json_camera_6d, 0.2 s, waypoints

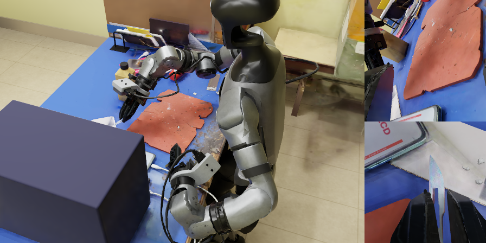R -173 -11 1084, -52 85 12, -67 -49 56, 9. L 3 84 935, -1 -57 82, 58 66 47, 56. Camera 783, 0 -73 -68
{"right": {"position": [-0.173, -0.011, 1.084], "rotation": [-0.534, -0.213, -0.818, -0.666, -0.490, 0.563], "gripper": 0.009}, "left": {"position": [0.003, 0.084, 0.935], "rotation": [0.811, -0.482, -0.330, 0.585, 0.663, 0.468], "gripper": 0.056}}

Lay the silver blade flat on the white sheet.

{"right": {"position": [-0.207, -0.022, 1.109], "rotation": [-0.661, -0.346, -0.666, -0.376, -0.615, 0.693], "gripper": 0.005}, "left": {"position": [0.003, 0.084, 0.935], "rotation": [0.811, -0.481, -0.332, 0.585, 0.662, 0.469], "gripper": 0.055}}
